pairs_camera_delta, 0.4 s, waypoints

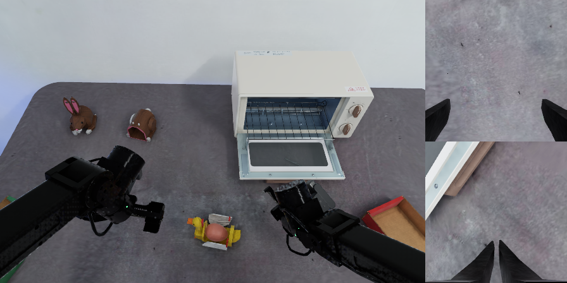R 174 175 733, -3 6 100, 63 77 -3, 5. L -181 174 660, 5 46 89, 98 14 -13, 87. Camera 739, 1 -62 -79

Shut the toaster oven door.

R: position x=+68 y=-20 z=+30 rotation rx=+19.2 ry=+8.6 rz=-21.6 grip=-1 | L: position x=+63 y=+2 z=+6 rotation rx=+0.5 ry=+21.3 rz=+22.2 grip=+1
